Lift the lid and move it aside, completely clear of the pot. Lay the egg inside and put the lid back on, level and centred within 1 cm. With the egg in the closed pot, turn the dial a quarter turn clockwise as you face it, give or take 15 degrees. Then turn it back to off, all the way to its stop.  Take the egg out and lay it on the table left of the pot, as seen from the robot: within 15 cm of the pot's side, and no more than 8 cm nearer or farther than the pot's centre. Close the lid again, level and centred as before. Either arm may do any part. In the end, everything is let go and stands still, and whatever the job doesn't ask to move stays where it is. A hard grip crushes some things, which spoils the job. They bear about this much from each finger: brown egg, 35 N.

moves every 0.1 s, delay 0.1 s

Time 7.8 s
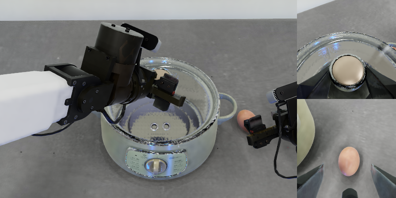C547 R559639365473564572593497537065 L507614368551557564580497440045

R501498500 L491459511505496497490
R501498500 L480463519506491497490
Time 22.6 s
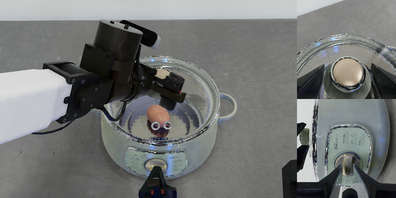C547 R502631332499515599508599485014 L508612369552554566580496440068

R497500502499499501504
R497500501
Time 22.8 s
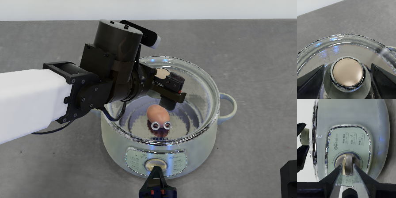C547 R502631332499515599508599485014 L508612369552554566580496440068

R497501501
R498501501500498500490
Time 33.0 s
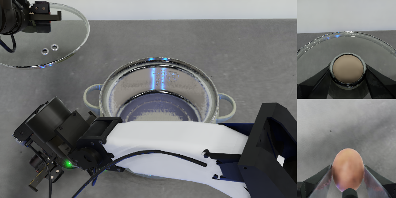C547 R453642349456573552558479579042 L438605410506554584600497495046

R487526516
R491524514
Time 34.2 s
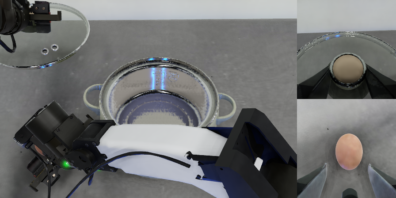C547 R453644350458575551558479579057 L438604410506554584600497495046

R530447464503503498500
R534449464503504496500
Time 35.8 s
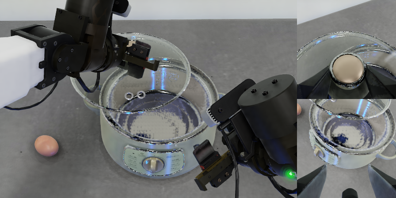C547 R527607329465569563579487559057 L496605377542557571587499450046

R516495492496496508500 L531516481500509498490
R504498494498497503500 L515518490500506499490
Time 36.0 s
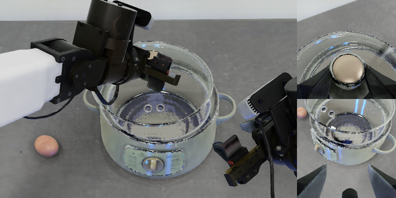C547 R532605327457568559579495562057 L505606371549556567582497443046

R500499497 L503524498
R501499498 L500527500
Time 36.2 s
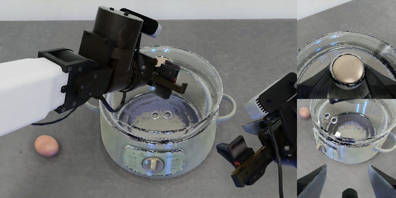C547 R532606327456569557578497563057 L508609370552554566580496440046

R500498499 L499521500
R500498499 L499513500
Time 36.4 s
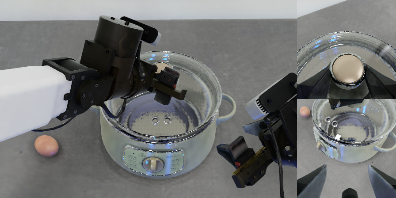C547 R533606327456569557577497563057 L508612370552555566580496440046

R500498499 L499507501500500501523
L499506500500500501523
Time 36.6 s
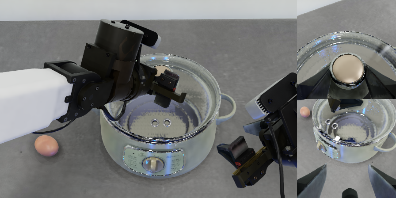C547 R533605326455569558577497563057 L508612370552554566580496440048

L498509499499500502520
L496523495494500505500
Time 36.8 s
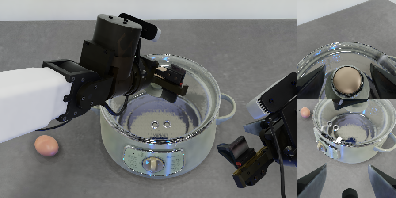C547 R533605326455568558577497563057 L509608371554549569580496440066

L490517488493500505500
L485504482495500504500
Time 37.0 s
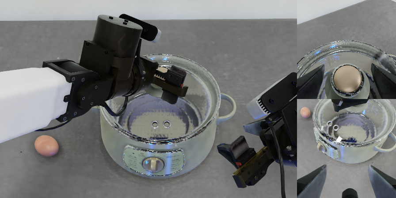C547 R533605326455568558577497563057 L508611370552553567580496440068

L480482474498500502500
L476470469
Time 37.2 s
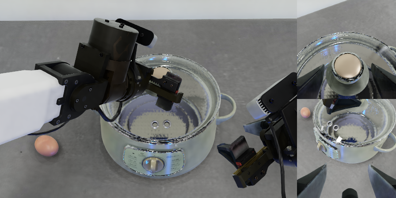C547 R533605326455568558577497563057 L506609367552554567580497440068

L479477472
L483486478497500502500
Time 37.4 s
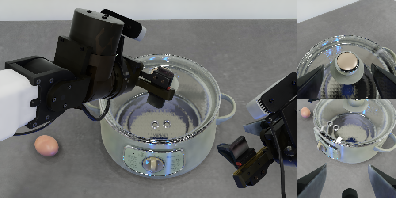C547 R533605326455568558577497563057 L502601361552552568580497440068

L489499487496500502500
L494505493497500502500
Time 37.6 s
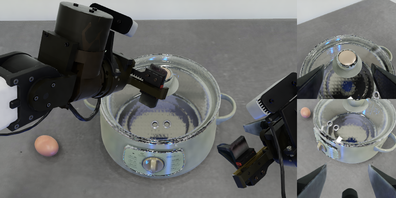C547 R533605326455568558577497563057 L499597358552553567580497441068

L498507497
L499506497
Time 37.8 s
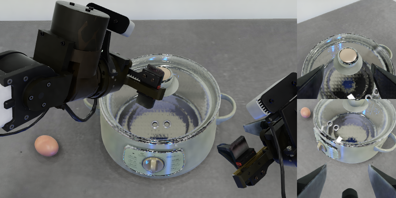C547 R533605326455568558577497563057 L498598358551553567580497441068

L499505498
L499505498
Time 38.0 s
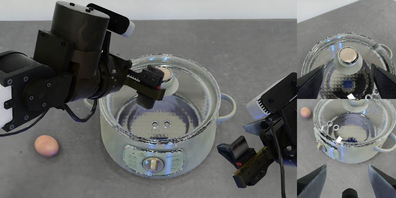C547 R533605326455568558577497563057 L498598357551554567580497441068

L500503498
L500502498
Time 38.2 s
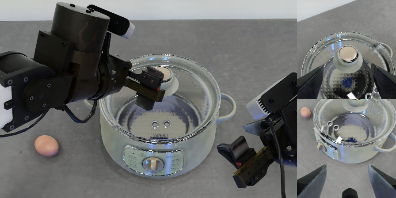C547 R533605326455568558577497563057 L498598357551554567580497441068

hold
hold
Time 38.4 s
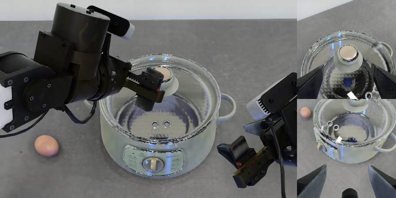C547 R533605326455568558577497563057 L498599357551555566580497441068

hold
hold
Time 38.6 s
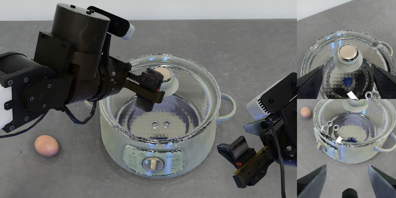C547 R533605326455568558577497563057 L498599357551555566580497441068

hold
hold
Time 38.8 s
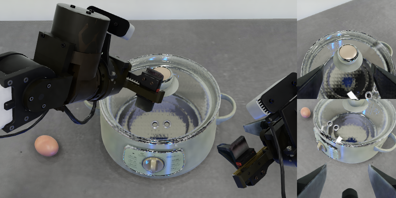C547 R533605326455568558577497563057 L498599357551555566580497441068

hold
hold
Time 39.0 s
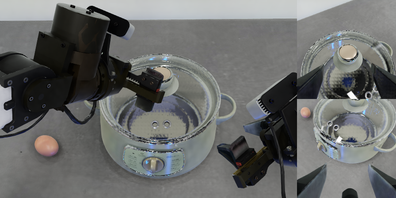C547 R533605326455568558577497563057 L498599357551555566580497441068

hold
hold
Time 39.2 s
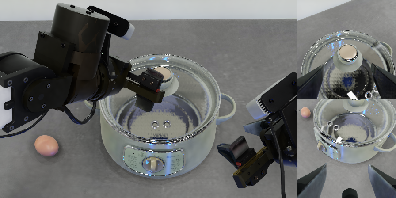C547 R533605326455568558577497563057 L498599357551555566580497441068

hold
hold
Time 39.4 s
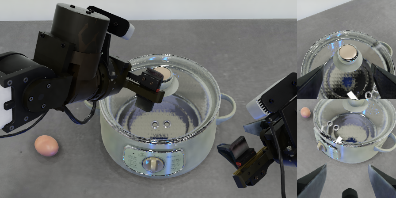C547 R533605326455568558577497563057 L498599357551555566580497441068

hold
hold
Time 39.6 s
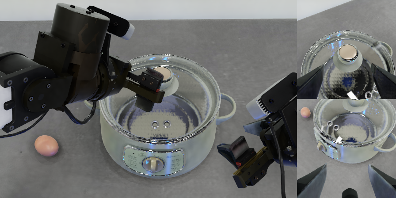C547 R533605326455568558577497563057 L498599357551555566580497441068

done
